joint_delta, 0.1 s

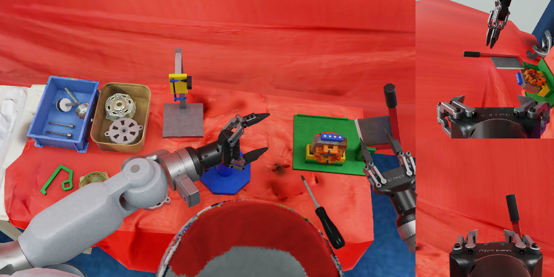R joints -37 1 -52 120 41 37 30, 458 -275 245, 93 38 1, 37 -91 21, 51. L joints 58 -45 11 -116 33 -5 8, 456 -54 228, 54 -84 -8, -29 -9 -95, 102. Camera -33 21 1107, 46 5 -89, 12 -99 0

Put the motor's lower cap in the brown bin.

R525482524447514544414499
